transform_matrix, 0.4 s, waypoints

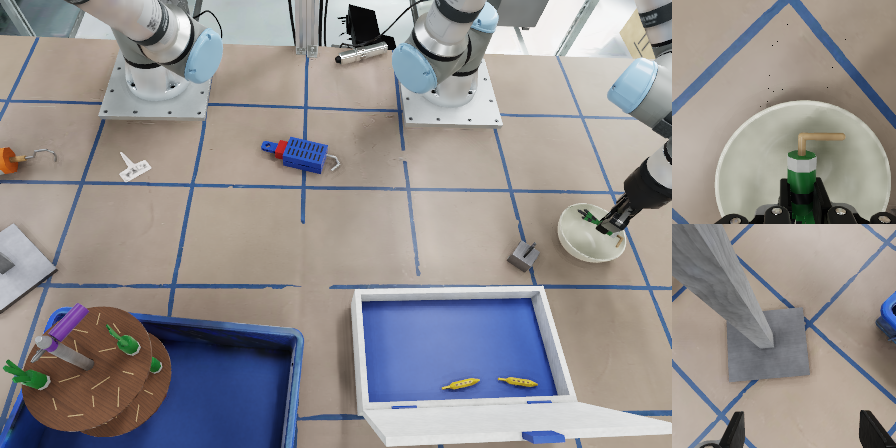R 618 -603 266, -23 22 -95, 73 69 -2, 78. L 456 604 88, 0 0 -100, 72 -69 0, 18. Camera 878 10 813, -50 6 -86, 2 100 6
right matrix: -0.647 0.726 -0.232 0.618 0.692 0.687 0.220 -0.603 0.320 -0.018 -0.947 0.266; gripper: 0.078
left matrix: 0.690 0.723 0.003 0.456 0.723 -0.690 0.001 0.604 0.003 0.002 -1.000 0.088; gripper: 0.018

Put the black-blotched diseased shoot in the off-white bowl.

right matrix: -0.466 0.863 -0.195 0.485 0.807 0.505 0.306 -0.689 0.363 -0.015 -0.932 0.194
left matrix: 0.690 0.724 0.003 0.456 0.724 -0.690 0.001 0.604 0.003 0.001 -1.000 0.088; gripper: 0.000
